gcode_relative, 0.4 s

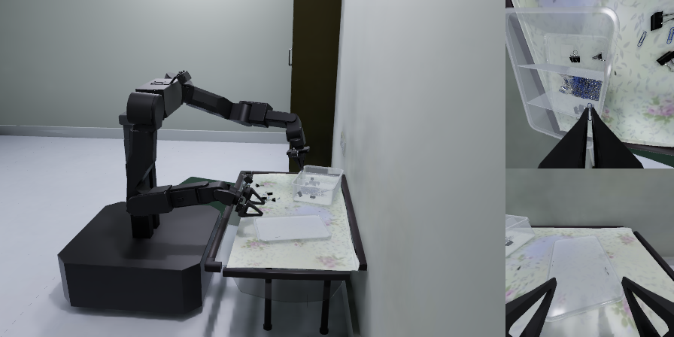R 438 -217 105, 93 1 -37, 2 -100 1, 99. L 584 213 119, 23 -12 -97, -96 12 -24, 6. Camera 598 -1754 828, -12 93 -34, 99 12 0

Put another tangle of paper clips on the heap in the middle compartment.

T2 G91 G1 X25.7 Y-2.4 Z-48.2 A3.4 B-3.3 C-4.3 S1.3
